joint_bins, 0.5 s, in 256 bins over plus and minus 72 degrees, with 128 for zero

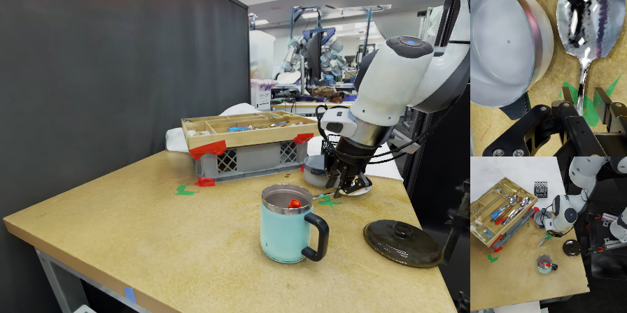R joints 1 28 -2 -138 -103 170 43, 462 25 29, 29 -20 -94, -79 51 -35, 29. Camera 326 580 313, 60 -72 -34, -78 -63 -4

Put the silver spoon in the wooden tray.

128 128 128 128 128 128 128 85
